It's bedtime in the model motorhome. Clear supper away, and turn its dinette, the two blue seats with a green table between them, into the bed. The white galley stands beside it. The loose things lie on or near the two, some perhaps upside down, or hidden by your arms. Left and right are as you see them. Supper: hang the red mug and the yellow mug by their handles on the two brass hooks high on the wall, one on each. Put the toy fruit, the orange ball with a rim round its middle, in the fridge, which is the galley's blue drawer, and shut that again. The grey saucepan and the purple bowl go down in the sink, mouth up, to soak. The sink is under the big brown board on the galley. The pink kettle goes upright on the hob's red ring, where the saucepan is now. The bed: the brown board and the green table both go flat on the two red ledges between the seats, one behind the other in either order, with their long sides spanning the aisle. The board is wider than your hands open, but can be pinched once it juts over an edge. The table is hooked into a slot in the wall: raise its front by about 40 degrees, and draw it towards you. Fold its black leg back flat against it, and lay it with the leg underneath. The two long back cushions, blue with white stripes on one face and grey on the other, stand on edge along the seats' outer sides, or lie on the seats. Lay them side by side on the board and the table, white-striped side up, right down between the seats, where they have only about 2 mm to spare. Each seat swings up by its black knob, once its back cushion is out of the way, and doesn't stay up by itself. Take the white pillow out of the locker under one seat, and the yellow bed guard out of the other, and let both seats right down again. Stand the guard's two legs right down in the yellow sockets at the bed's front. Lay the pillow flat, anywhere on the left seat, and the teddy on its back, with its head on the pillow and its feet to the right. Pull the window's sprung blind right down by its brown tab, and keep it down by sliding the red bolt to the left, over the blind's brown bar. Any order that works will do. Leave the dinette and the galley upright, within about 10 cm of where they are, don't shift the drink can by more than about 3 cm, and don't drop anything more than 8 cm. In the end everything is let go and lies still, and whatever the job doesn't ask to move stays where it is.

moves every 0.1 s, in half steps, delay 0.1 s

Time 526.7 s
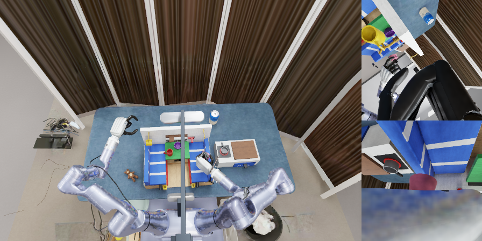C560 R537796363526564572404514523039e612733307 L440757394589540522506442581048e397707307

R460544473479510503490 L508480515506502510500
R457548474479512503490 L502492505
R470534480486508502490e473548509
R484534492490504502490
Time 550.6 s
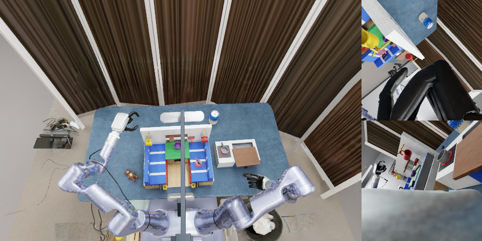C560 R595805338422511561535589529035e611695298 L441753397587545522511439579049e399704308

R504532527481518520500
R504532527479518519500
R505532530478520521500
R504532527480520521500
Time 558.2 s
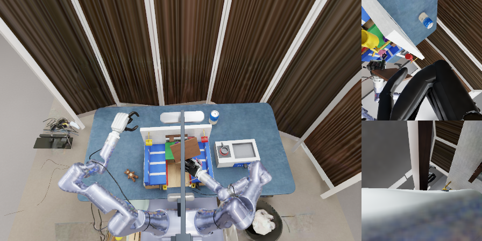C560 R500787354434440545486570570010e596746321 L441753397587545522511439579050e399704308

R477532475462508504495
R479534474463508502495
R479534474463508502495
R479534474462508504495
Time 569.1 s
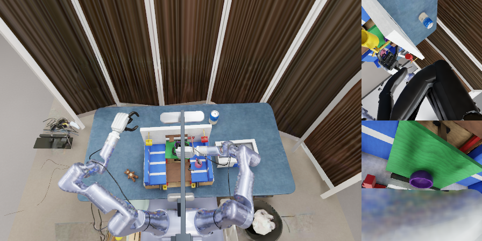C560 R498801381473572564412509453063e580726335 L441753397587545522511439579050e399704308

hold
hold
R500524509
R495546518
R491550513
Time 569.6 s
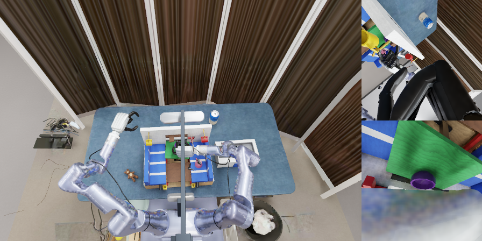C560 R498803384474572565412509454063e579728335 L441753397587545522511439579050e399704308

R491542509
R496522503500498500460
R499510497500498500460
R499502497500500500460
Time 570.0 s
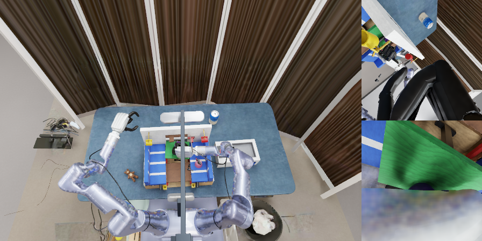C560 R497809386473572564412509454048e575736335 L441753397587545522511439579050e399704308

R500504496500500500460
R501502498500500500460
R503486495
R504472487
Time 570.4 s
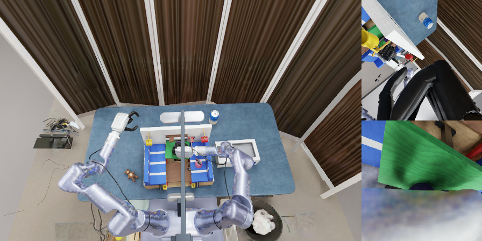C560 R497809385473572564412509453048e576736334 L441753397587545522511439579050e399704308

R505460489
R505460489
R503474495
R500490500
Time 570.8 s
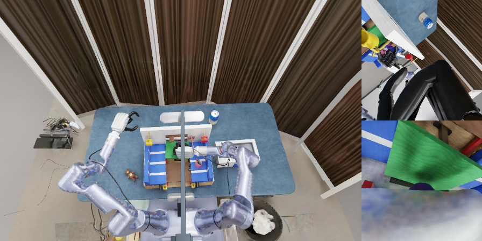C560 R498803382473572564412509454048e580728334 L441753397587545522511439579050e399704308

hold
R497498501
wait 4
R530464495504514502490
R562428488506528505490
R581416489505534507490
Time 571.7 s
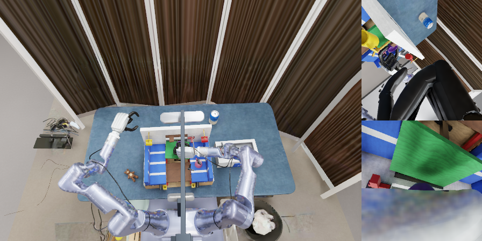C560 R501797381476569568409509459048e585724332 L441753397587545522511439579051e399704308

R583420490504534504490
R581420489504534504490
R581420489506534505490
R576442491504532504490
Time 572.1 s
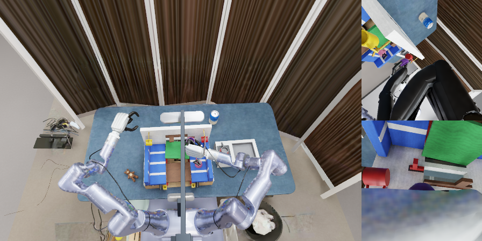C560 R518779379491564576402507482048e602711320 L441753397587545522511439579051e399704308

R571462493503530504490
R566472493502526505490
R569486497502528505490
R572498500503530504490
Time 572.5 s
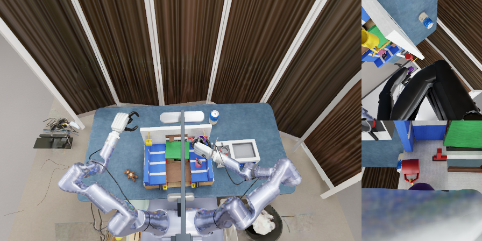C560 R532771377505561579400505502048e610707308 L441753397587545522511439579051e399704308

R567506500501526503490e529522461
R564510501503526504490e525530463
R567516500503528504490
R567518500500526504490
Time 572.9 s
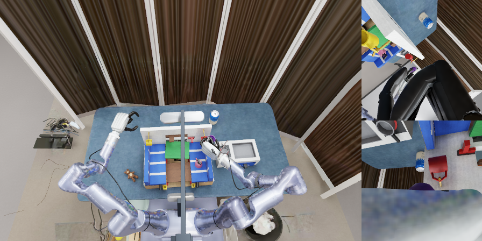C560 R546771378519558579402504521048e615711301 L441753397587545522511439579051e399704308

R567522500500524504490
R568526503501524503490
R571530502501526503490
R545518500499516502490
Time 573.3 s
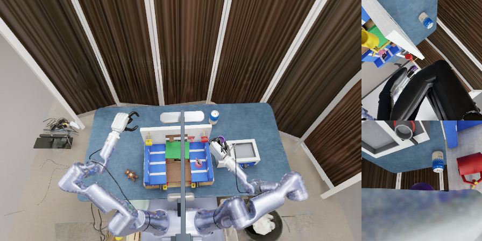C560 R559775378532558575407502538048e618717297 L441753397587545522511439579051e399704308

R542526501496512503490
R554536505496514503490e509524478
R563546505495516502490e508528475
R538528501497510501490
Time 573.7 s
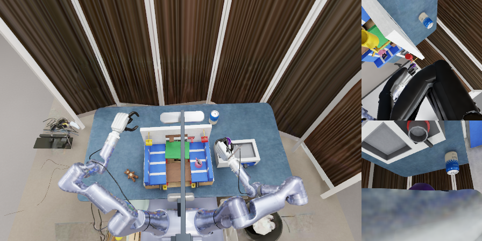C560 R570781379539560570412501548048e619721294 L441753397587545522511439579051e399704308

R537530503496508500490
R547542505495508502490
R556550504493510501490
R536534500496506500490
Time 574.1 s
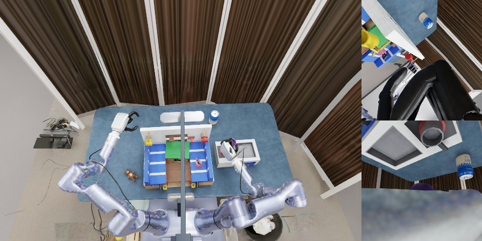C560 R579789380542563565415502553048e620724292 L441753397587545522511439579051e399704308

R535534502496506500490
R545544505493508501490
R555552503491510500490
R535534502496506500490
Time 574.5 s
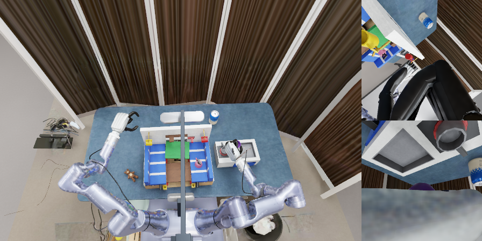C560 R588797382545566560418504558048e620727292 L441753397587545522511439579051e399704308

R533534501496506500490
R545544505493508501490
R554552505491510500490
R532534503496506500490e500522491
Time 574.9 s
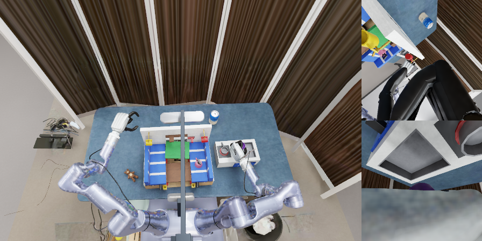C560 R597805383548569554422506562048e619730292 L441753397587545522511439579051e399704308

R530534502496504500490e498524490
R543544504495506502490
R547548504494508499490
R530536504496506500490
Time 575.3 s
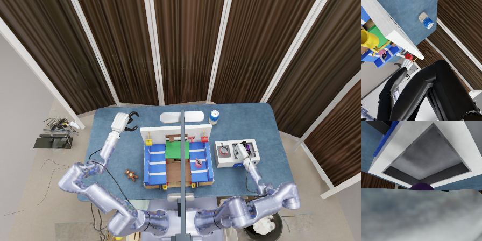C560 R606813384550571549425508566048e619735292 L441753397587545522511439579051e399704308

R515532505
R511532505
R507530504
R503516504
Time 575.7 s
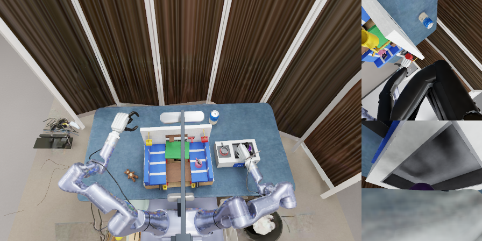C560 R610819385551572547427508567048e617740293 L441753397587545522511439579051e399704308

R501514503
R501514503
R499516502
R498516504
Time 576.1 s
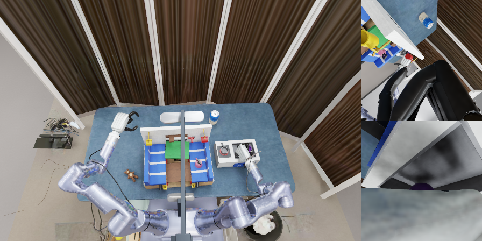C560 R611822386551572547427509567048e616743294 L441753397587545522511439579051e399704308

R501516503
R501516503
R499510502
R496506500
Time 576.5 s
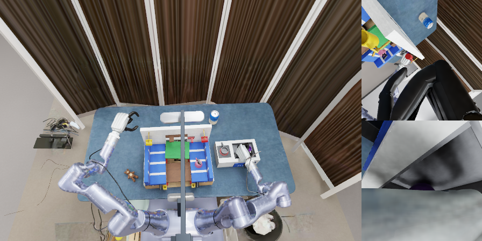C560 R612825387551572547427509567048e614745295 L441753397587545522511439579051e399704308

hold
R496502498
hold
hold
R498502499498500499521
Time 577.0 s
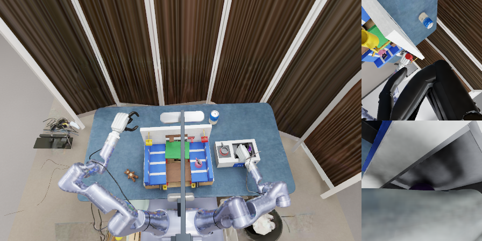C560 R612825387551572547426509567048e614746295 L441753397587545522511439579051e399704308

R498502499498500499521
R502500501500500500516
R504498500500500500506
hold
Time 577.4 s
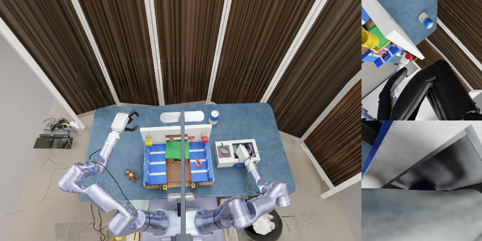C560 R611825386551572547426509567056e614746295 L441753397587545522511439579051e399704308

hold
hold
R490474493
R480446486497500501500
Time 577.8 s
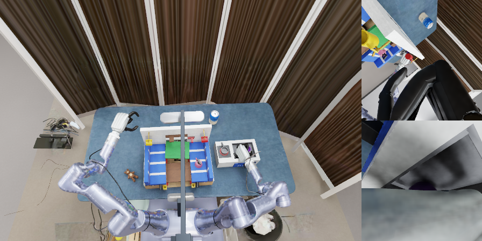C560 R611824386551572547426509567056e615744295 L441753397587545522511439579051e399704308

R473448487487502512509
R466462487477504520509
R456472494474502521506
R454476497473500522500
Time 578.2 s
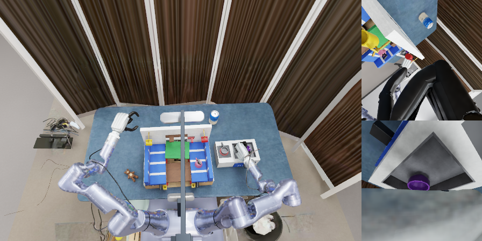C560 R603815383544581538426510566061e618730295 L441753397587545522511439579051e399704308

R455480495473498522500
R454478497474496521500e492442516
R449478499473494518500
R448476501474492516500
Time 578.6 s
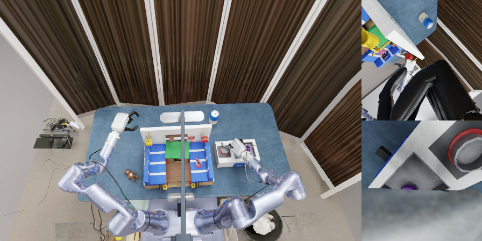C560 R593812382528594520423509564061e617717299 L441753397587545522511439579051e399704308

R448476501474490516500
R455482500476488512500
R476488504488490505500
R478494504487492507500
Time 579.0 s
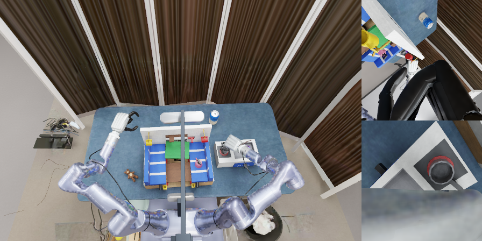C560 R582807382514599503419510558061e611706307 L441753397587545522511439579051e399704308

R473498500478494513500
R477492506487490509500
R483500503487492507500
R481508497481494511500
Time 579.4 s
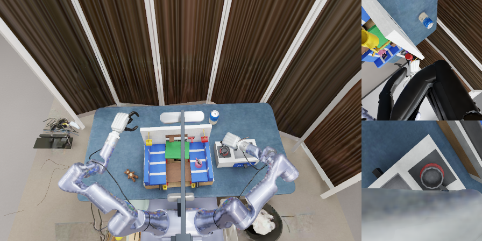C560 R578806383506599491416510554061e605704314 L441753397587545522511439579051e399704308

R481504502484492510500
R488504501491494504500
R489506499490494506500
R485506499486496511500
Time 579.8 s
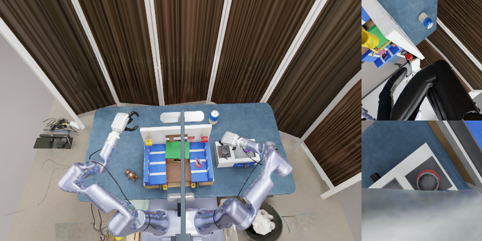C560 R575807383500598481414510550061e601706319 L441753397587545522511439579051e399704308

R485506499487494509500
R483506498487494509500
R490504497493496505500
R495504497
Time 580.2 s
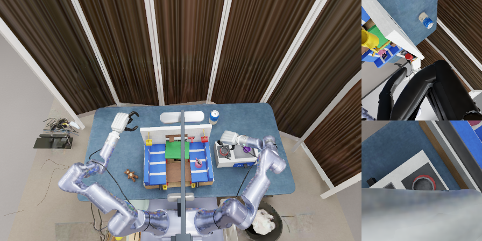C560 R573808383494596472412509548061e598710323 L441753397587545522511439579051e399704308

hold
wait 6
R500524496500496500500
R499546493500494500500
R498536490
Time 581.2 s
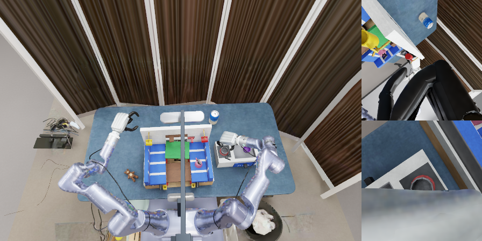C560 R572811383495596472411508545062e598713323 L441753397587545522511439579051e399704308

R498526495
R498528499
R497522496
R500506500500498500460
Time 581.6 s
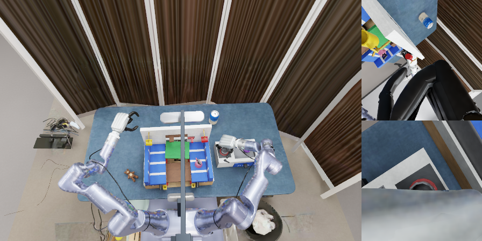C560 R572818381495596471411509544062e598719324 L441753397587545522511439579051e399704308

R501498503500498500460
R498500499500500500460
R500500500500500500460
R500500500500500500460
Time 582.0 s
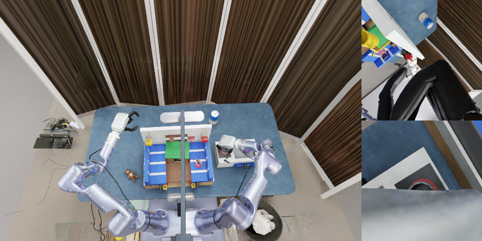C560 R572818381495596471410509544047e598719324 L441753397587545522511439579051e399704308

R500470500
R498440499
R503452508
R503484504
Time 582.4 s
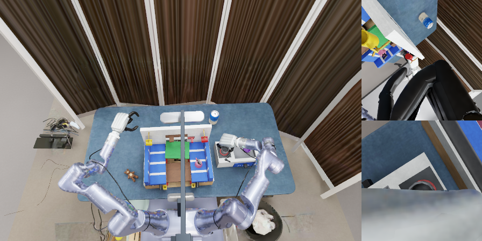C560 R572811381495596471410508544047e598714324 L441753397587545522511439579051e399704308

hold
hold
hold
R530496502500516500490
R561494504500530500490
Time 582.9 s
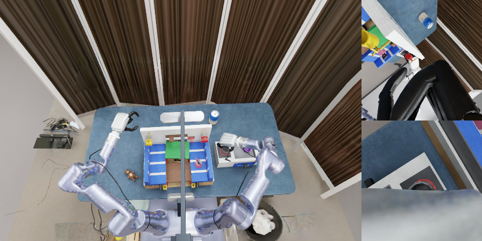C560 R573811381494596471411508545047e599713323 L441753397587545522511439579051e399704308

R551496505501522498490
R545502505500522500490
R554508505502532501490
R572514505501538498490
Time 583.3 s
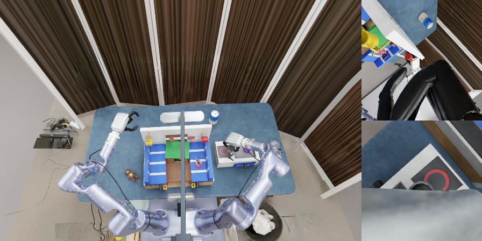C560 R583811382490596473421509560047e602711319 L441753397587545522511439579051e399704308

R561516504500538500490
R554520505500536500490
R548522502500536500490
R529512501500522500490
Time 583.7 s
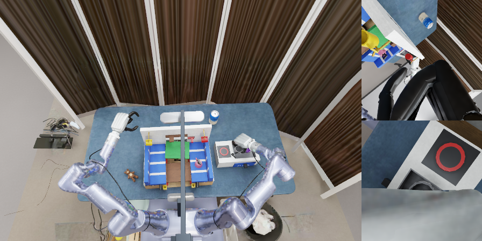C560 R595815382484596476439509579047e606712315 L441753397587545522511439579051e399704308

R510518498499510502490
R504524502
R502528496500504500490
R501514498e509514491
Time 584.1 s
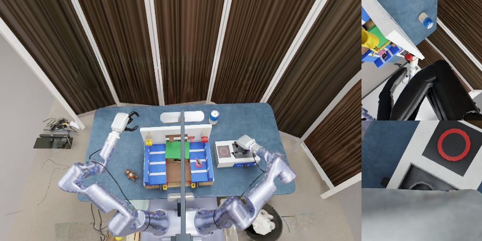C560 R598819382482596478445509583047e608714314 L441753397587545522511439579051e399704308

R498512499
R498516499
R498518499
R498516499
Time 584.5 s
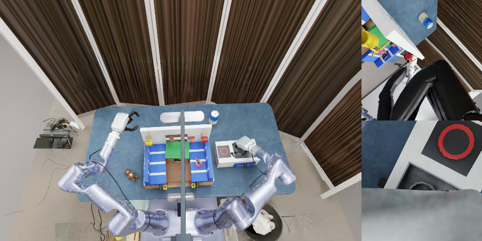C560 R598822381482596478446509583047e609717313 L441753397587545522511439579051e399704308

R499514497
R499514497
R500508500
R499504502
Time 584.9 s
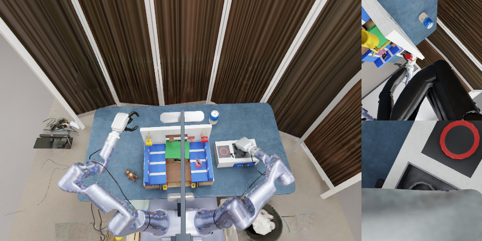C560 R598824381482596478446509583047e609719313 L441753397587545522511439579051e399704308

hold
hold
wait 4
R502500501500500500520
R500500500500500500520
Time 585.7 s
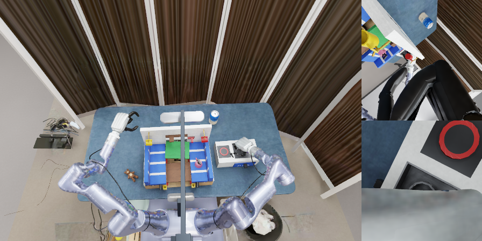C560 R598825381482596478446509584047e609720313 L441753397587545522511439579051e399704308

R501500498500500500515
R499500497499500502506
hold
hold
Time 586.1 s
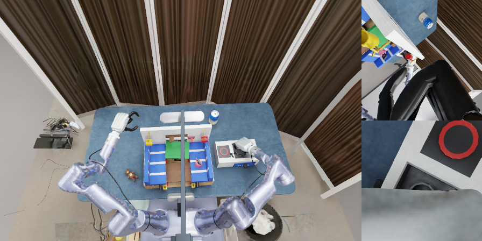C560 R598825381481596478446509584054e609719313 L441753397587545522511439579051e399704308

hold
R498470504
R499438506503500499500
R478436504513494496507
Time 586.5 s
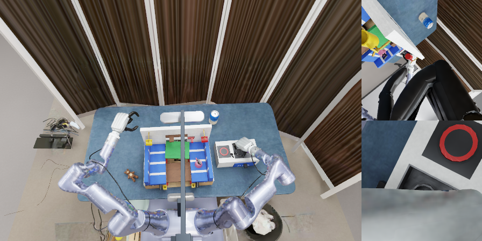C560 R597821381481596478446509584054e610717312 L441753397587545522511439579051e399704308

R449458495518490496507
R434470485518492500505
R463478493511498501500
R462480492511500501500
